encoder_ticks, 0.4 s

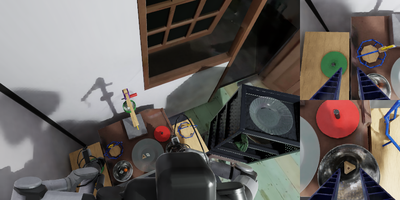R joints -25 -40 63 -106 -8 60 -34, 314 -110 64, 47 17 -87, 34 -94 0, 39. L joints -35 105 -91 -142 -6 52 -36, 238 394 215, 53 17 -83, 36 -93 4, 31. Camera 48 59 1342, 46 -1 -89, -4 -100 -1
1758,1593,2767,838,1955,2730,1660,39,1644,3241,1016,431,1977,2638,1638,31

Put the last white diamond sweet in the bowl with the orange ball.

1750,1573,2756,780,1939,2771,1660,40,1644,2952,1042,508,2101,2865,1533,31
